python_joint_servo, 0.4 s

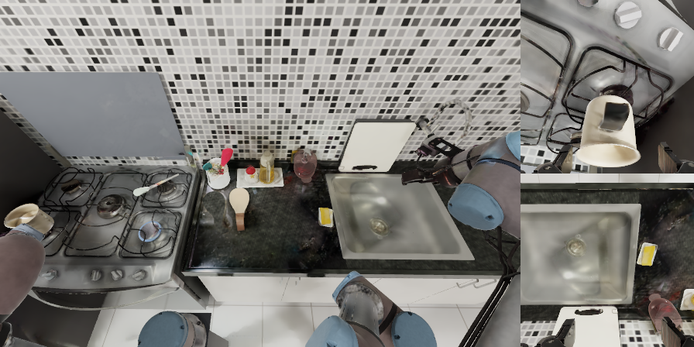R joints 45 -126 111 -95 -71 -41, 373 -397 451, 45 0 -89, 0 100 1, 87. L joints 155 -63 101 -165 -115 31, 290 995 218, 62 30 -72, -44 90 0, 88. Camera -49 71 1006, 63 1 -78, 1 -100 0
right.servo_j([0.782, -2.197, 1.946, -1.652, -1.247, -0.721])
right.gripper.move(0.087)
left.servo_j([2.705, -1.098, 1.767, -2.873, -2.013, 0.535])
left.gripper.move(0.088)

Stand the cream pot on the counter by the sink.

left.servo_j([2.720, -1.084, 1.762, -2.884, -2.023, 0.544])
